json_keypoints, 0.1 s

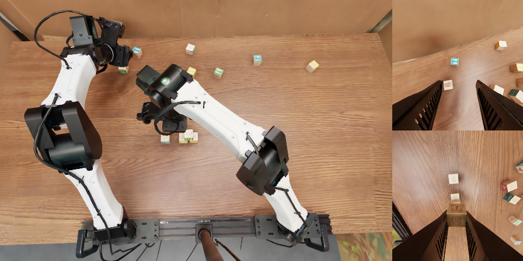R 310 86 141, 3 3 -100, 100 -8 2, 30. L 592 277 139, 66 -23 -72, -33 -94 0, 55. Camera 66 33 790, 32 -1 -95, -3 -100 0
{"right": {"points": [307.0, 82.2, 260.6, 285.5, 88.2, 140.1, 335.0, 84.1, 141.3]}, "left": {"points": [513.8, 303.9, 225.6, 580.1, 241.0, 139.2, 604.8, 312.2, 139.2]}}

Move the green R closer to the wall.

{"right": {"points": [304.8, 102.6, 222.6, 285.4, 101.6, 102.6, 324.3, 101.5, 102.7]}, "left": {"points": [534.0, 321.7, 208.4, 604.7, 271.1, 117.5, 618.7, 345.6, 118.5]}}
